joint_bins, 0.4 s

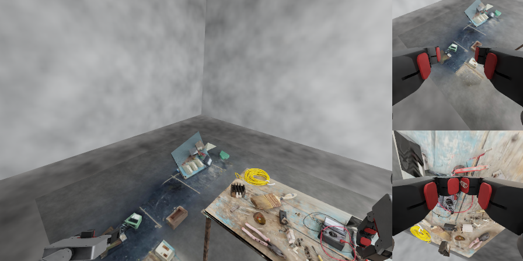R joints 153 -61 84 43 18 -93 -80, 603 -756 70, 23 -8 -97, -85 47 -24, 2. L joints -82 -95 102 -102 20 50 -19, 702 437 -8, 74 4 -67, 2 -100 -3, 106. Torso joints 543. Base. Camera 121 1 824, 92 -2 -40, 0 -100 3

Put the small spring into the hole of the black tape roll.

132 131 129 115 131 134 118 3 128 128 128 128 128 128 128 255 128 128 128 128
